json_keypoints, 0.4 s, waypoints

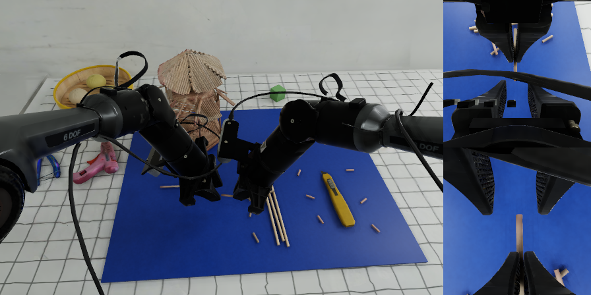R 315 17 70, 4 39 -92, 99 -15 -2, 2. L 321 67 78, -9 -47 -88, -99 15 2, 25. Camera 27 60 535, 66 -2 -75, -3 -100 0
{"right": {"points": [310.9, -30.1, 180.7, 304.1, 18.5, 70.6, 326.3, 15.2, 70.1]}, "left": {"points": [332.1, 123.8, 183.7, 298.6, 70.7, 79.0, 343.1, 63.8, 78.0]}}

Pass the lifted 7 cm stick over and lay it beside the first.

{"right": {"points": [311.2, -29.9, 181.0, 305.5, 18.5, 70.8, 325.3, 15.5, 70.4]}, "left": {"points": [332.1, 110.5, 171.4, 299.5, 55.3, 67.7, 342.7, 49.0, 66.7]}}
